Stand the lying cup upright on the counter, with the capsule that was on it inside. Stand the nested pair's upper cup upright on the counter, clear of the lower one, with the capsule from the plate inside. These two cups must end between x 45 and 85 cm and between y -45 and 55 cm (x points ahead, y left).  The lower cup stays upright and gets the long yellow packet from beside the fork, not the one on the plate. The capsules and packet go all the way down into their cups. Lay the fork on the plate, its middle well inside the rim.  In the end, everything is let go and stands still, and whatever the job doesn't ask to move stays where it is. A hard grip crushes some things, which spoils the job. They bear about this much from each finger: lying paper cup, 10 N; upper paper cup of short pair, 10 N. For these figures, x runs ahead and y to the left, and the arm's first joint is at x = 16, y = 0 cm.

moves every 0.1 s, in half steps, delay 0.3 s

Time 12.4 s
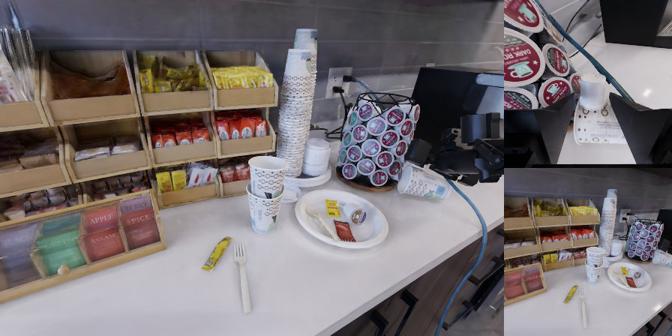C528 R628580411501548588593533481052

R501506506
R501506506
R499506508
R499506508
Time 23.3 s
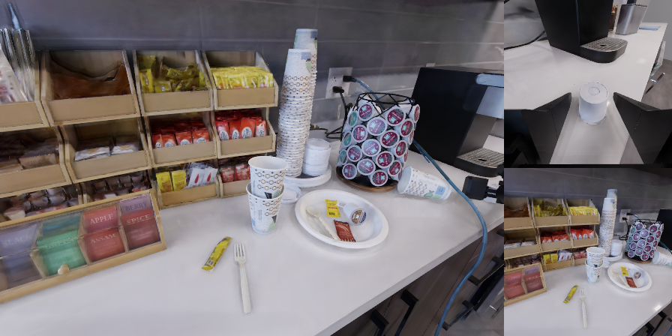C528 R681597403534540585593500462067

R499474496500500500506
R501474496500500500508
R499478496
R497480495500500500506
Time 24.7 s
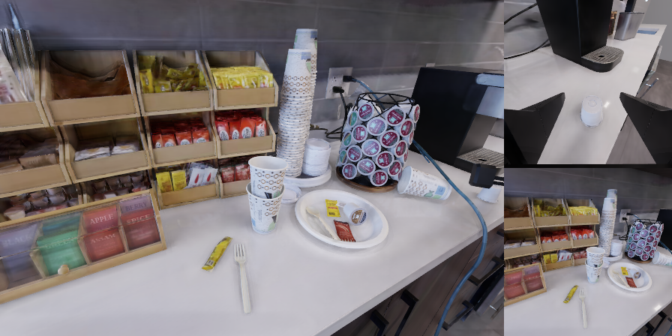C528 R680587401534541585593500463085

R442468507476474474500
R433462502472470471500
R428460497472468469500
R429460489472468469500
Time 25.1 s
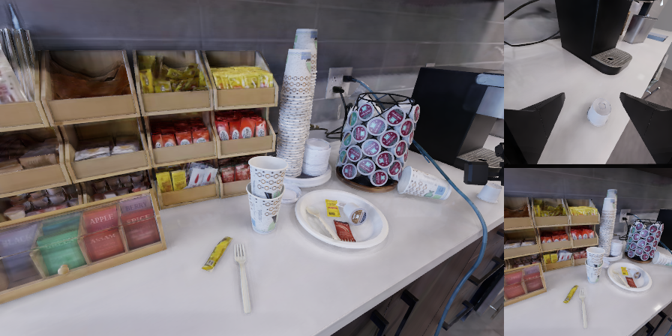C528 R673583403529546584596486474085

R436460482474470472500
R445464479479472477500
R458474481485478481500
R476482488492486489500
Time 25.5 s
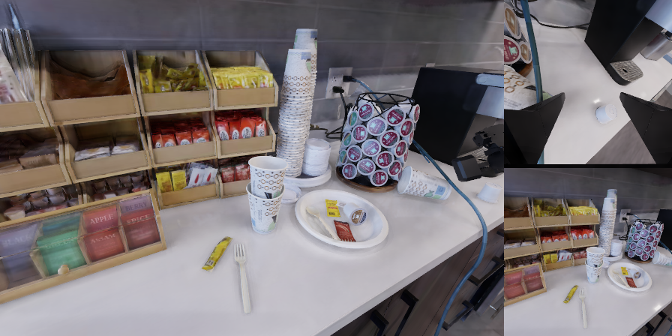C528 R659575402521557580593464501085

R490492496497494495500
hold
hold
hold
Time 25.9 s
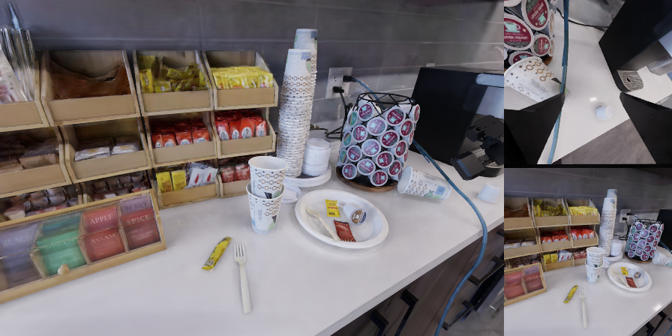C528 R652570399517562577587455517085

hold
R492504501497496495500
R473516504490486486500
R450528506482470475500
R432540506473456465500
R423544502470448459500
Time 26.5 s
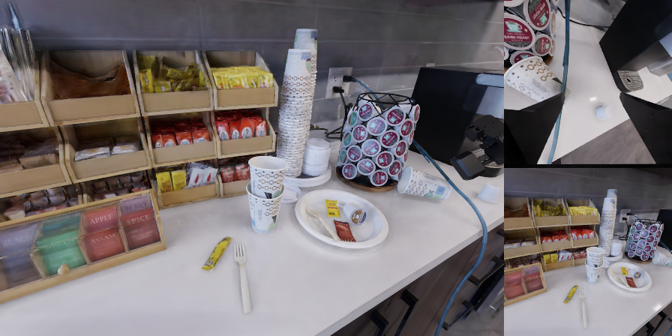C528 R650570399516563576586453520085

R421546500472446459500
R428542497476448462500
R442534495478458470500
R462518496487474480500
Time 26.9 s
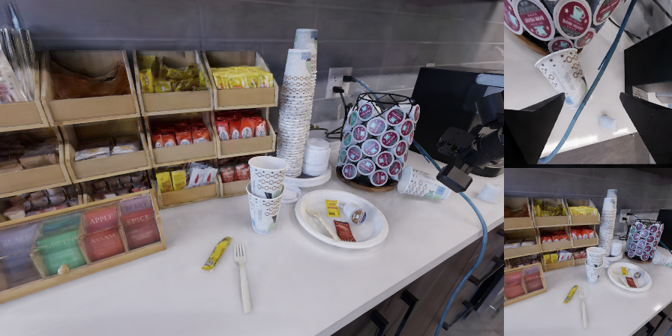C528 R637578400510573568562442553085

R486508498495490493500
hold
hold
hold
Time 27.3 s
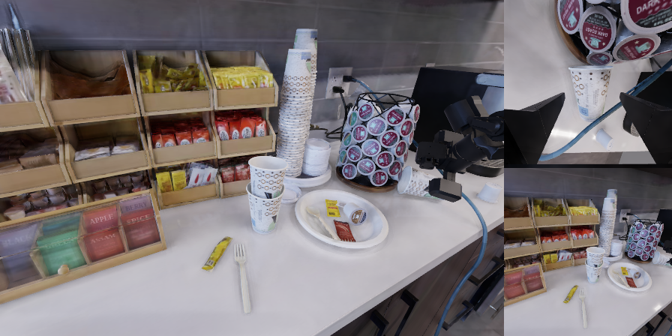C528 R626584399507579561535441573085

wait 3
R502504502
R501510506498498500500
R502514512496498499500
R504514515496500499500
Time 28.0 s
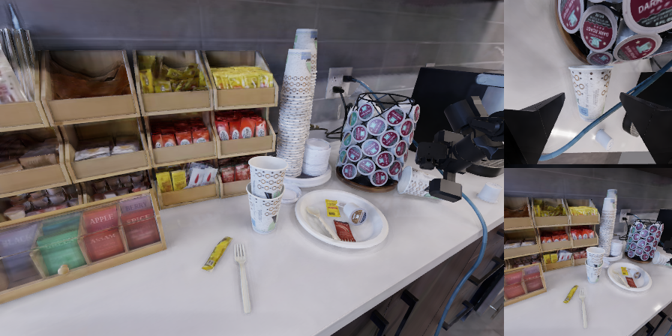C528 R627584399507579561535441573085

R503508509
R501508508498500500500
R502512510
R502514512498500502500
